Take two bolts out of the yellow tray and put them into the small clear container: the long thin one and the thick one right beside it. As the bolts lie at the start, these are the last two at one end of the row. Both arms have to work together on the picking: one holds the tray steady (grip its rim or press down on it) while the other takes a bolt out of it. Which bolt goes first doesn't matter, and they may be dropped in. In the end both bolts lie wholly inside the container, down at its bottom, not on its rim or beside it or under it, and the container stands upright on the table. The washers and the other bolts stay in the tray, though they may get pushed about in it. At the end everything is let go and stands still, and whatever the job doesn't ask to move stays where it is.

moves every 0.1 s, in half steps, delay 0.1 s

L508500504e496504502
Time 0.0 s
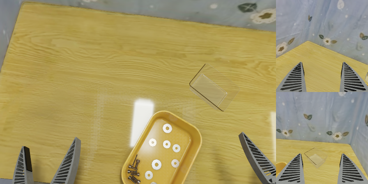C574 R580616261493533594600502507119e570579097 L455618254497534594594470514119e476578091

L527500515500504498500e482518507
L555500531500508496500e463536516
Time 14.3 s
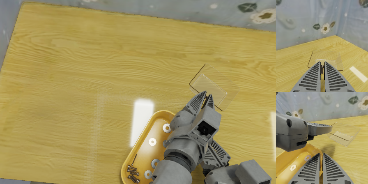C574 R549649263473555579596523517007e568598112 L557640291550550570581501441010e457619179

L533506528496508502500e509486558
L529508523496506504500e508484554
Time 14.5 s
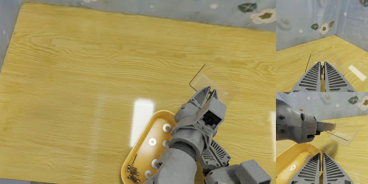C574 R549649263473555579596523517007e568598112 L561640293552552568579500439010e458618185

L519506525498504504500
L517504521498504502500
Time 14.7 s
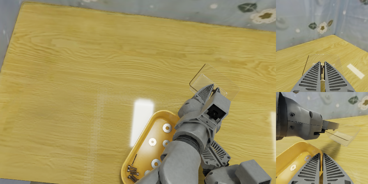C574 R549649263473555579596523517007e568598112 L562641296552553567579501438010e459617189

L515506515496504502500
L516504511
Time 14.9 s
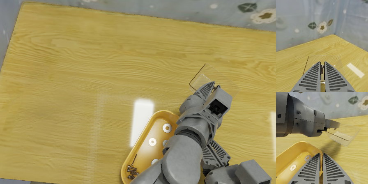C574 R549649263473555579596523517007e568598112 L564642298552554566578501437010e460616192

L514504507
L512504505498502502500
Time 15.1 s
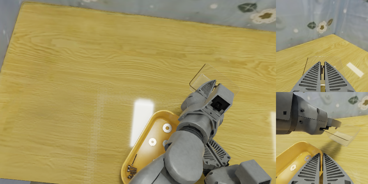C574 R549649263473555579596523517007e568598112 L565642298552555565578501437010e461615193

L512502507
L512504509498504502500
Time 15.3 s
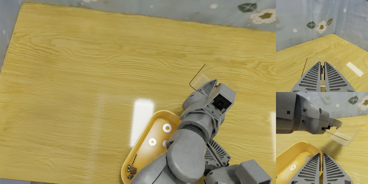C574 R549649263473555579596523517007e568598112 L566642299552555565578501437010e461615194

L510504504e493490520
L504502502
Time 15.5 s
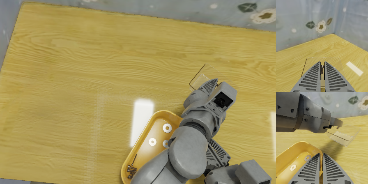C574 R549649263473555579596523517007e568598112 L567642299553556564577500436010e461614196

L498502504
hold
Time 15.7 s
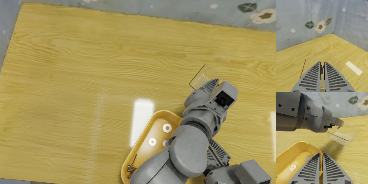C574 R549649263473555579596523517007e568598112 L567643300553556564577501436010e461614197

hold
hold
hold
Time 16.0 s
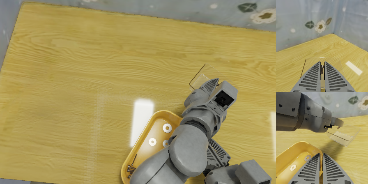C574 R549649263473555579596523517007e568598112 L567643300553556564577501436010e461614197

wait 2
L502514498498500502500
L502528498496500504500
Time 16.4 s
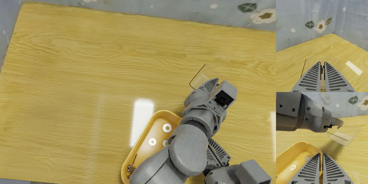C574 R549649263473555579596523517007e568598112 L567644300553557563577501436010e461614197

L502534498494500504500
L502534500494500504500
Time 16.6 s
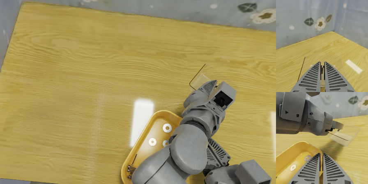C574 R549649263473555579596523517007e568598112 L567648299552559562577501436010e461614198

L504520500496500502517
L504504500500500500517
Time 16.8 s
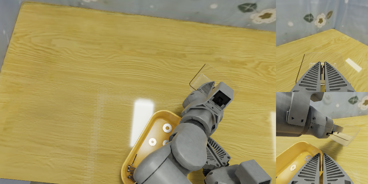C574 R549649263473555579596523517007e568598112 L567650300551560561577500436014e462613198

L502498500500500498511
hold
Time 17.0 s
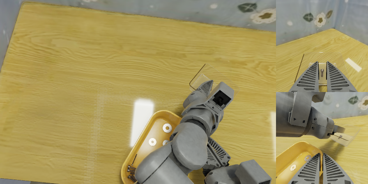C574 R549649263473555579596523517007e568598112 L567650300551560561577500436024e462613198

hold
hold
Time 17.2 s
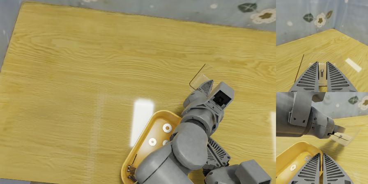C574 R549649263473555579596523517007e568598112 L567650300551560561577500436024e462613198

hold
L490470492508500494500
L483442483517500487500
L463450468514494491500
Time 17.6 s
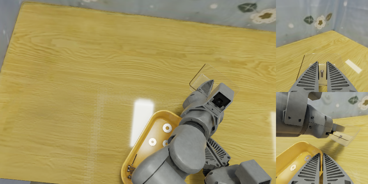C574 R549649263473555579596523517007e568598112 L566644298554554564576500435024e459615194

L448474456508488496500
L444484451504486498500e467516434
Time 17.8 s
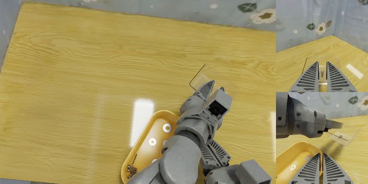C574 R549649263473555579596523517007e568598112 L563641295554551567578500437024e456616189

L442496449502486502500e469512437
L440502447502486504500
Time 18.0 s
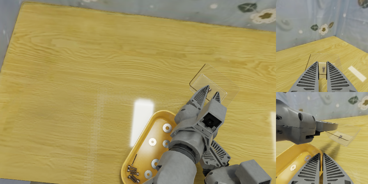C574 R549649263473555579596523517007e568598112 L556639290550550571582501442024e453618181

L440506445500486504500
L460506464498490502500
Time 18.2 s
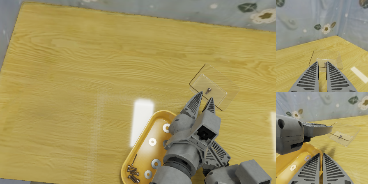C574 R549649263473555579596523517007e568598112 L551639284546550574584502446024e451619175

L460504466498490502495
L448502460500486504495
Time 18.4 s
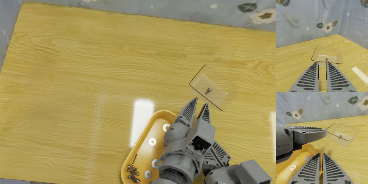C574 R549649263473555579596523517007e568598112 L549639282544550574585502448024e450620171

L440504447500484504492
L464506462500490504492
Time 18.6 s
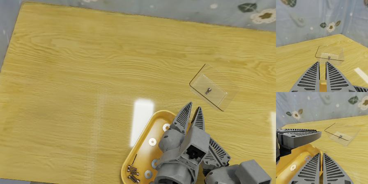C574 R549649263473555579596523517007e568598112 L541639277538551577589503454018e449620164

L466504462500492502493e480494461
L452498458500488502500e474490451
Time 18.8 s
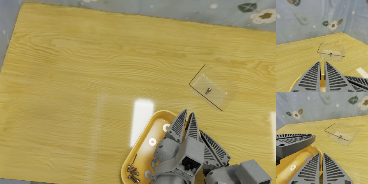C574 R549649263473555579596523517007e568598112 L539639274536551578590504456011e447619159

L442500447500486504500
L464500464500490502500
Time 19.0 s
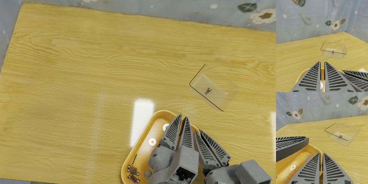C574 R549649263473555579596523517007e568598112 L533639269531551580592505461011e445618154

L466500464500490502500
L452498458500488502500
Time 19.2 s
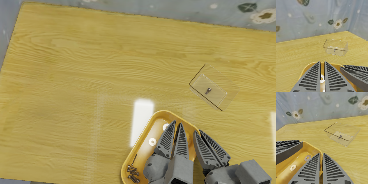C574 R549649263473555579596523517007e568598112 L531639267530551581593505463011e444617151

L444500447500486502500
L464502464500490502500
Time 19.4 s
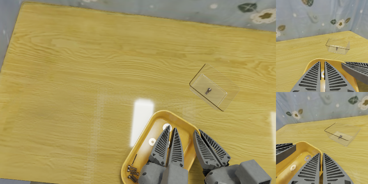C574 R549649263473555579596523517007e568598112 L526638263526551582594506467011e442616145

L464502464500490504500
L452498458500486504500
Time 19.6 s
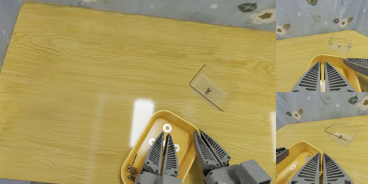C574 R549649263473555579596523517007e568598112 L521639259521552583595507471011e440613139

L444498445500486502500
L466500462500492502500e476472457
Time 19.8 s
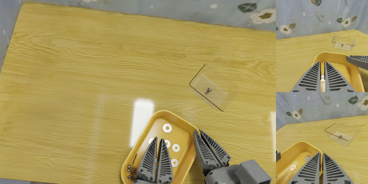C574 R549649263473555579596523517007e568598112 L517638255518552584597507475011e438611136

L465520468494488506500
L459534470490482508500
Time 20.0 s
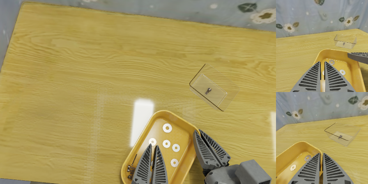C574 R549649263473555579596523517007e568598112 L514639252515552584597508478011e437609131

L463536468490484506500
L475538479488486505500
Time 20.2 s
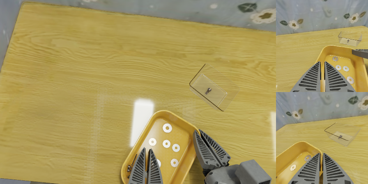C574 R549649263473555579596523517007e568598112 L509643248507556582598510484011e440609128

L483536487488488505500e559508475
L488534493490490506500e561508477
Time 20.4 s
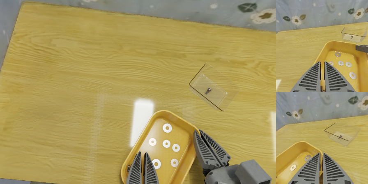C574 R549649263473555579596523517007e568598112 L507646247503559581599511489011e444609125

L492530492490492504500
L494522492492494504500
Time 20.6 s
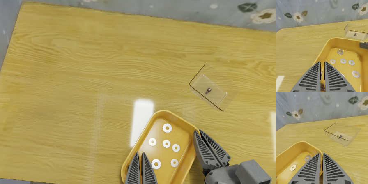C574 R549649263473555579596523516007e568598112 L506649247500562579599512491011e449610124

L494516496494496504500
L494514498496496504500
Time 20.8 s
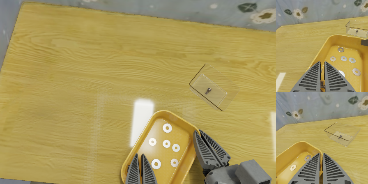C574 R549649263473555579596523516007e568598112 L506651246498564577599512492011e451610124

L492512500e529498487
L494510500496496502500e529498485
